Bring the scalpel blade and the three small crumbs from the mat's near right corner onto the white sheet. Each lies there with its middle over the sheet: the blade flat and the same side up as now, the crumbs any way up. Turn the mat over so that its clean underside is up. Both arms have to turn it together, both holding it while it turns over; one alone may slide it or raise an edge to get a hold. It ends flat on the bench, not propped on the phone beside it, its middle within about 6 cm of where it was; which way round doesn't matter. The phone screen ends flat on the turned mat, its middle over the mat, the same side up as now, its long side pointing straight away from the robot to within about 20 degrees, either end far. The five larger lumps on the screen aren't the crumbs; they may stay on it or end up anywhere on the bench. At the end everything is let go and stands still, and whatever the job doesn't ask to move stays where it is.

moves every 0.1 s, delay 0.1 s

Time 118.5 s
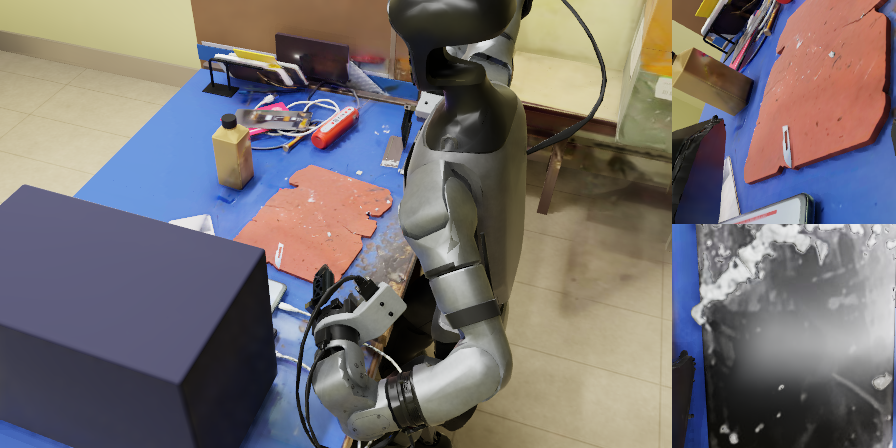C542 R545694512484592465406496533079e569614512 L504675413500513599559580489056e542662367

R515504501500502495500
R515504501500502495500
R516504500500501494500
R516504500499501494500
R515504500499502494500
R515504500500502495500
R515504500500502495500
R515504500500502495500
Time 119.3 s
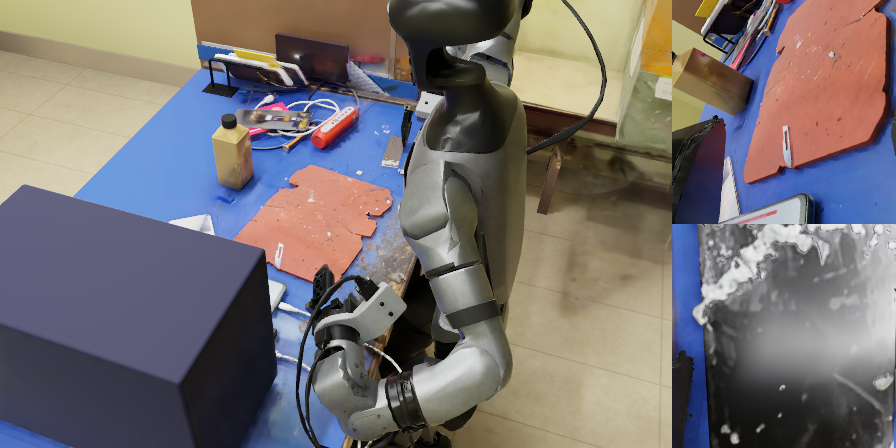C542 R545694512484592465406496533079e569613512 L504675413500513599559580489056e542662367

R515504501500502494500
R515504500500502494500
R515504500500502495500
R514499501500502495500
R515494501500502495500
R511485496500498495494
R505479491500495496494
R493481478501486497488
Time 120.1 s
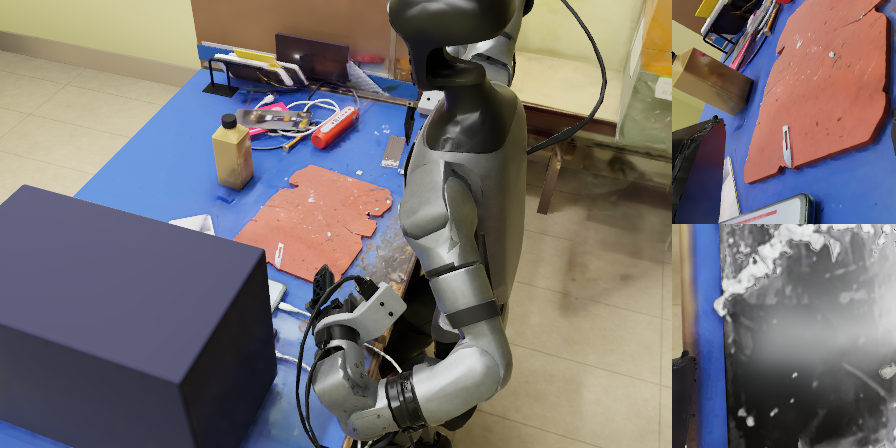C542 R546690511487593465404498529074e569611510 L504675413500513599559580489056e542662367

R485486467502478498488
R478492458504469498488
R476496455505465497488
R473498454506464497488
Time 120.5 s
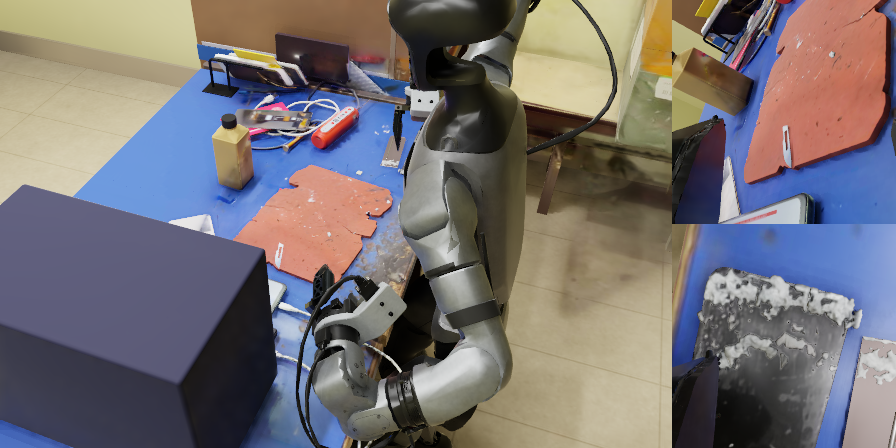C542 R536685497498594465400496496056e568611511 L504675413500513599559580489056e542662367

R472497455506464498488
R471496458507465499488
R471496461508466499488
R473499466508469499488
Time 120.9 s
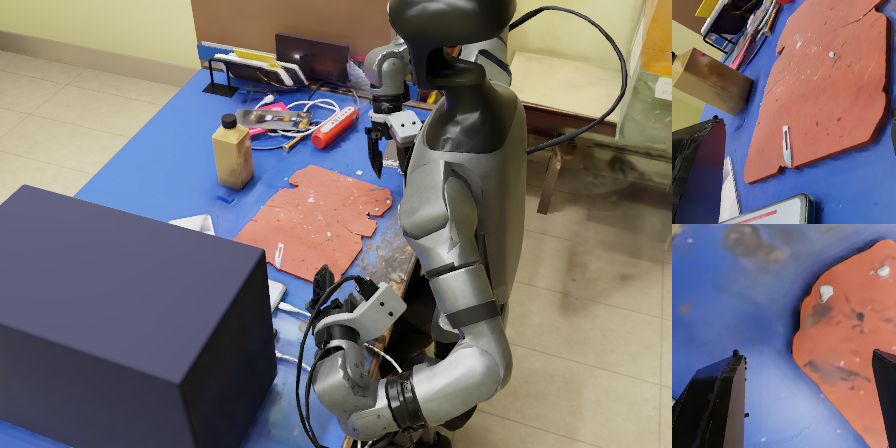C542 R524683478512595470414495449038e556626516 L504675413500513599559580489056e542662367

R476502470509472499488
R485512482507481497488
R491519490506488497488
R497520500504496497492
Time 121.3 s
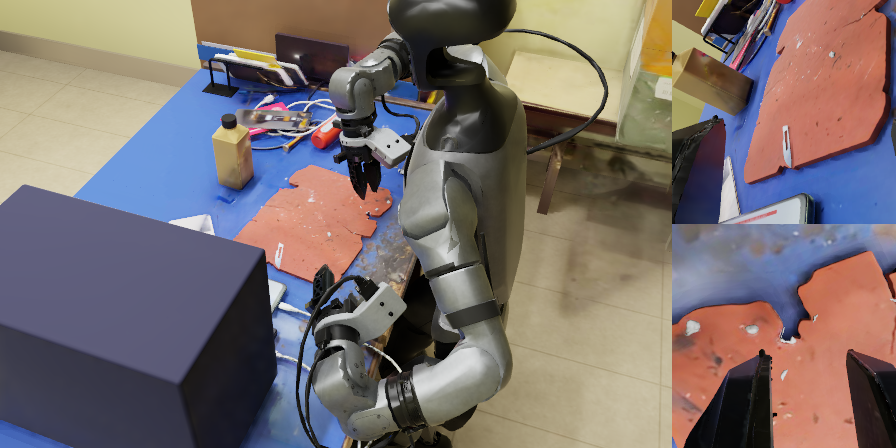C542 R516685468519596480432498427020e537638515 L504675413500513599559580489056e542662367

R500516501503498499500e493496498
R502511503e497489501
R504509502
R506507501500500497500
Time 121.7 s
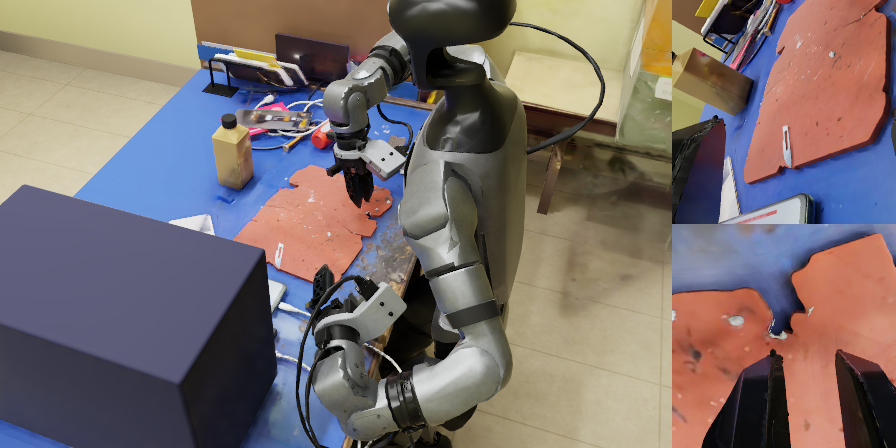C542 R515689468518597483433500426017e534638514 L504675413500513599559580489056e542662367

R505505501
R504504501e499494501
R504503501e499493501
R505502501
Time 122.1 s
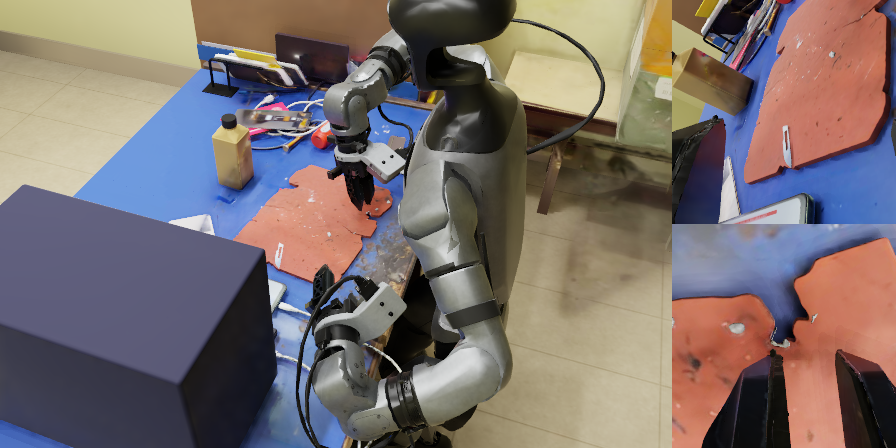C542 R515689468518597484433500425017e534637514 L504675413500513599559580489056e542662367

R506503501
R504502501
R504502501
R504502501
R504502501
R504502501
R504502501
R504502501
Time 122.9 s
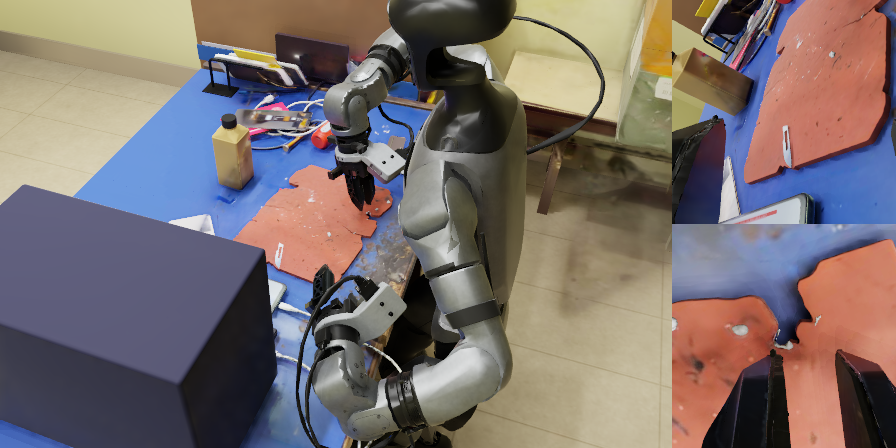C542 R515689468519597483433500426017e534636514 L504675413500513599559580489056e542662367

R503501500
R502501500
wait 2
R502504501
R503507503
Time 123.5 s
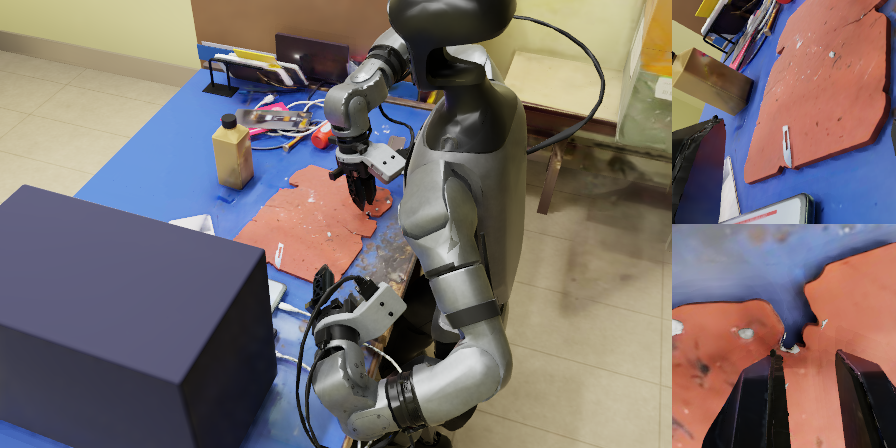C542 R516690468520597483433501425017e534636514 L504675413500513599559580489056e542662367

R502508504
R500508504
R499507503
R499507502e498496500
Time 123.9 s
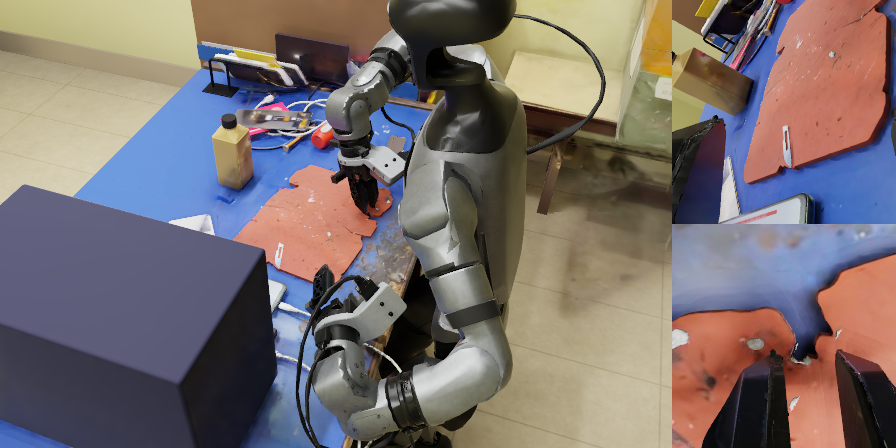C542 R517692469520596483433501426017e535637514 L504675413500513599559580489056e542662367

R499506501e497495499
R500506501
R501505501
R500504501
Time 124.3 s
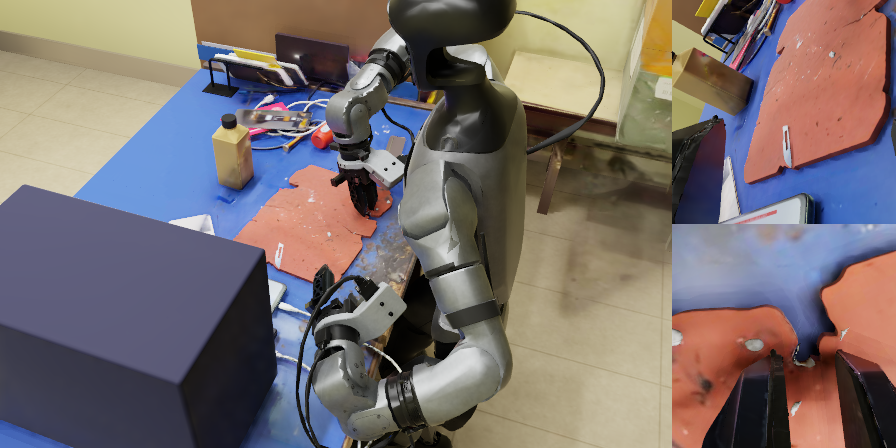C542 R516693469520597483434501425016e534636514 L504675413500513599559580489056e542662367

R500504501
R501503500
R501503500500500500494
R501503501500501500494
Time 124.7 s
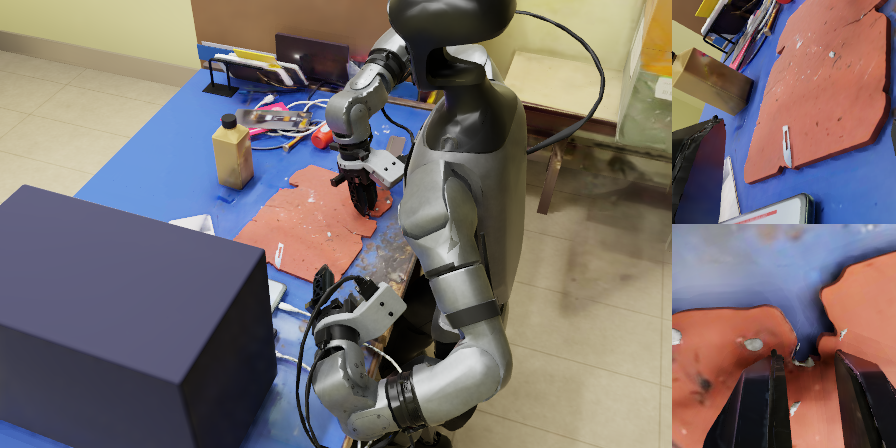C542 R516694469520597483434500425015e534636514 L504675413500513599559580489056e542662367

R501503501501500499492
R501503501501501499495
R501503501500501499493
R500502499499501500494
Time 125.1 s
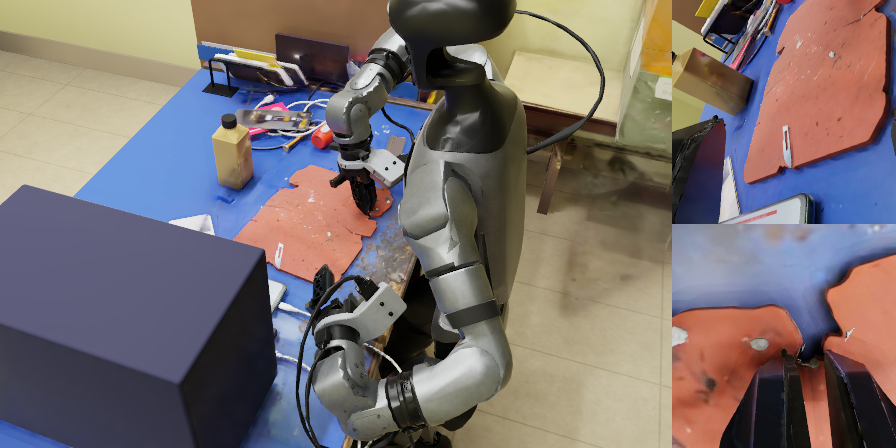C542 R517693469521597484435501424009e534636514 L504675413500513599559580489056e542662367

R500501499500501500495e498496500
R499500499500501500495e498495500
R500499499500501500495
R500498499499501500504
